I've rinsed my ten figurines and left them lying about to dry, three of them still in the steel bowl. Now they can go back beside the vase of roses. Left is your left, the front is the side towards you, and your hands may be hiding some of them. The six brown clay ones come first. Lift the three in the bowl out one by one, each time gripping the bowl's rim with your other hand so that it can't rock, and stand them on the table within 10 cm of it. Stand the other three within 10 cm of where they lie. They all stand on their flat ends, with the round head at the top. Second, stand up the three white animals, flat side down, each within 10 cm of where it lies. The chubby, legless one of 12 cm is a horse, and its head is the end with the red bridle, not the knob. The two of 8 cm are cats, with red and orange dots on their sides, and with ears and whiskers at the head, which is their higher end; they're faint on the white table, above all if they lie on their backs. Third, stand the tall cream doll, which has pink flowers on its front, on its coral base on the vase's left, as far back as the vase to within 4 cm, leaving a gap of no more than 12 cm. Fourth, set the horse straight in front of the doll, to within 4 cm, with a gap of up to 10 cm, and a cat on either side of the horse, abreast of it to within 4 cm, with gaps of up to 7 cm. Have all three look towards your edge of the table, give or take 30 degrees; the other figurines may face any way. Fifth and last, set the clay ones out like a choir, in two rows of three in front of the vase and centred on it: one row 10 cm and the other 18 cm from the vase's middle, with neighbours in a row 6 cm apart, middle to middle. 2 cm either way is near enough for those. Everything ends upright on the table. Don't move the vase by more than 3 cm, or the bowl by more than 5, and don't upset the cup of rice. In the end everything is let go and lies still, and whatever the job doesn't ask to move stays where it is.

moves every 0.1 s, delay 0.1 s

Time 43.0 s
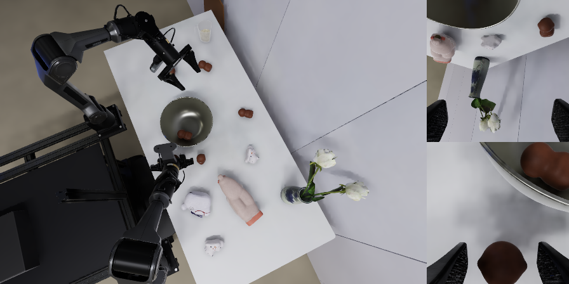C576 R457726289491587549599501516057 L478679348562561450554513583086

R497507495
R498506495
R497495496498499501500
R497485497499498502500
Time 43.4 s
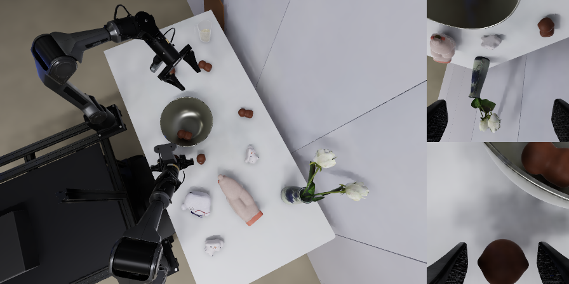C576 R457727288491587548599501516057 L478679348562561450554513583086

R497482498
R498477500
R500478501
R501479501
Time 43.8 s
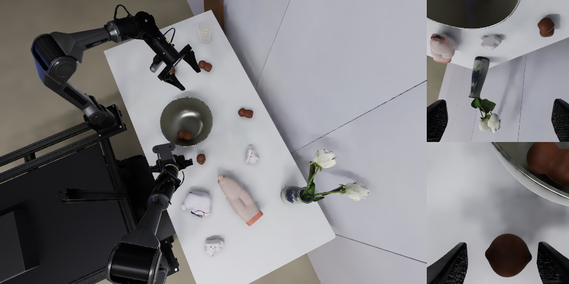C576 R456724287489588546598503518057 L478679348562561450554513583086

R501482501501501499500
R501483501
R501483501
R500483501
